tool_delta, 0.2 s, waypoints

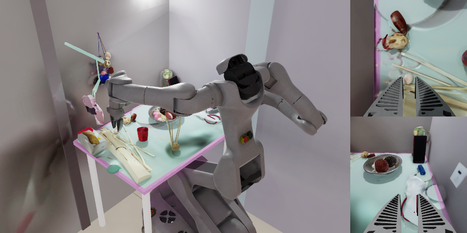R 222 1156 1754, -61 60 52, 64 0 77, 42. L -334 1208 1653, -11 98 18, 73 20 -65, 30. Camera 1248, 0 56 83, 100 0 0

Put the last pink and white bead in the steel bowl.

R500500500499500500501 L501500519501500500479
